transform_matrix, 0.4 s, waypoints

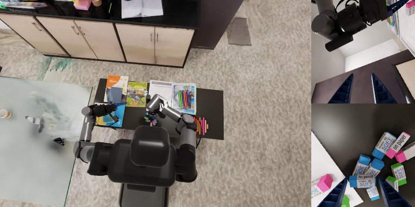R 349 -2 30, -7 3 -100, -89 45 8, 53. L 368 208 219, 37 -93 1, 36 13 -92, 29. Camera 63 -47 1266, 30 2 -95, 10 -100 1
right matrix: -0.452 -0.889 -0.070 0.349 -0.892 0.450 0.035 -0.002 0.001 0.078 -0.997 0.030; gripper: 0.053
left matrix: -0.857 0.359 0.370 0.368 -0.345 0.134 -0.929 0.208 -0.383 -0.924 0.009 0.219; gripper: 0.029

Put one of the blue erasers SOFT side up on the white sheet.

right matrix: -0.451 -0.890 -0.070 0.349 -0.892 0.450 0.032 -0.002 0.003 0.077 -0.997 0.030; gripper: 0.034
left gripper: 0.030
